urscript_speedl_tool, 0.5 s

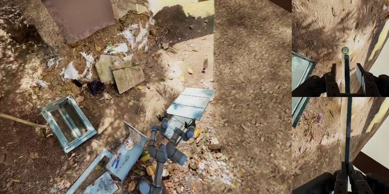R 658 1915 542, 42 47 77, -23 -77 60, 7. L 315 2129 705, 19 58 79, -18 -77 61, 39. Camera 2518, 0 91 41, 100 0 0

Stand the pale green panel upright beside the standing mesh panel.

speedl(in_tool([0.000, 0.000, 0.000, 0.00, 0.00, 0.00]), a=5) # right
rq_move(255) # right
speedl(in_tool([0.001, 0.000, 0.003, 0.00, 0.00, 0.00]), a=5) # left
rq_move(255) # left
